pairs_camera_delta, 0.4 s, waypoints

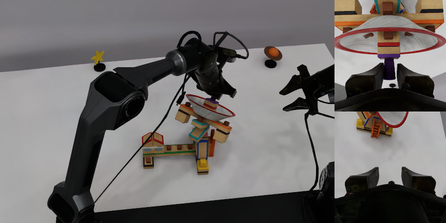R 337 -32 1185, -61 38 69, -9 -90 42, 43. L 135 -53 1184, 26 36 90, -80 -44 41, 21. Camera 1047, 0 -68 -73

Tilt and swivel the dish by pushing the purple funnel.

R: position x=+0 y=+0 z=+0 rotation rx=+0.0 ry=+0.0 rz=-0.1 grip=+1 | L: position x=-2 y=-1 z=+1 rotation rx=+0.0 ry=-2.1 rz=-1.5 grip=-1
